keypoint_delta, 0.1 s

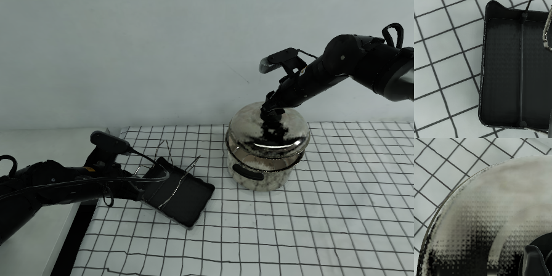R 149 346 428, -33 83 46, 83 1 56, 36. L -186 423 273, 25 80 54, 90 2 -45, 3. Camera 595, -3 73 69, 100 4 0

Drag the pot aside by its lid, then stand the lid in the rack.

R503490500527496528468495487 L482509513470500516476501504
